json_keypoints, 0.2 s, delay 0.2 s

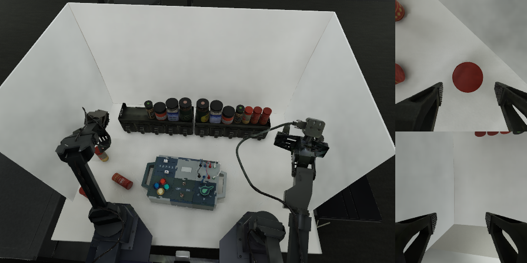R 273 -370 462, 92 -24 -31, 25 97 0, 66. L 349 465 124, -26 32 -91, 77 64 1, 65. Camera -161 -48 1096, 54 3 -84, 5 -100 0
{"right": {"points": [163.0, -341.3, 499.3, 262.4, -411.9, 462.2, 284.2, -329.0, 461.9]}, "left": {"points": [379.9, 426.2, 233.5, 382.1, 492.2, 124.6, 316.3, 437.9, 123.7]}}

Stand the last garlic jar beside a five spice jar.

{"right": {"points": [163.1, -341.3, 499.3, 262.3, -412.3, 461.9, 284.3, -328.6, 461.8]}, "left": {"points": [370.9, 438.2, 196.5, 372.1, 504.5, 87.6, 305.5, 449.1, 87.5]}}
